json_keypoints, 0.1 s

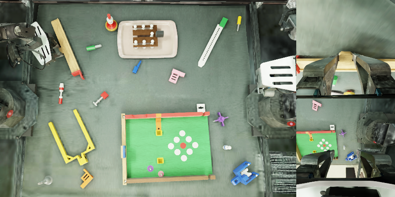R 1 -294 340, -1 -1 -100, 1 -100 1, 50. L 221 311 15, 9 -25 -96, 91 42 -2, 25. Camera -116 -4 858, 18 -2 -98, 0 -100 2
{"right": {"points": [2.7, -292.5, 459.7, 1.0, -258.8, 339.4, 1.8, -328.5, 340.1]}, "left": {"points": [210.1, 340.7, 130.5, 241.6, 320.0, 14.3, 200.7, 301.0, 15.4]}}

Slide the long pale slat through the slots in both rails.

{"right": {"points": [2.5, -292.7, 459.5, 0.8, -258.3, 339.2, 1.6, -329.1, 339.8]}, "left": {"points": [211.5, 339.6, 144.2, 231.6, 313.6, 28.3, 213.5, 305.2, 28.8]}}
